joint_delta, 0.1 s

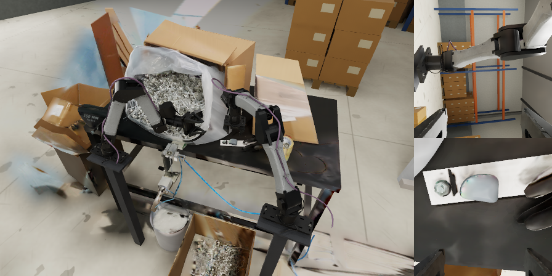R joints 48 134 124 -73 6 34, 332 -100 113, 15 1 -99, 25 -97 3, 55. L joints -51 116 44 85 43 -100, 200 21 210, -8 -99 15, 3 15 99, 53. Camera -636 -385 977, 68 31 -67, 41 -91 0

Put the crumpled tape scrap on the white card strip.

R503486502501502504501 L500500500500500500501
